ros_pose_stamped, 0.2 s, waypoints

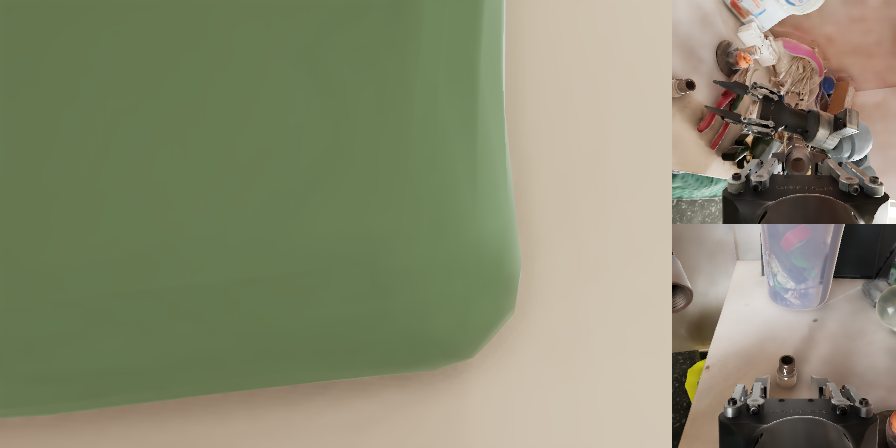R 429 127 52, 5 82 -57, 100 -6 0, 46. L 330 138 216, 45 -78 -44, 8 -45 89, 26. Camera 428 245 1142, -1 -24 -97, -100 4 0
right_pose: {position: {x: 0.4292, y: 0.1266, z: 0.0522}, orientation: {x: -0.646, y: -0.607, z: -0.337, w: 0.317}}
right_gripper: {position: 0.0462}
left_pose: {position: {x: 0.3303, y: 0.1376, z: 0.2163}, orientation: {x: 0.835, y: 0.153, z: 0.176, w: 0.499}}
left_gripper: {position: 0.0264}

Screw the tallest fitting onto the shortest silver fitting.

right_pose: {position: {x: 0.4295, y: 0.1334, z: 0.0460}, orientation: {x: -0.646, y: -0.607, z: -0.337, w: 0.316}}
right_gripper: {position: 0.0464}
left_pose: {position: {x: 0.3304, y: 0.1374, z: 0.2167}, orientation: {x: 0.834, y: 0.153, z: 0.176, w: 0.500}}
left_gripper: {position: 0.0000}
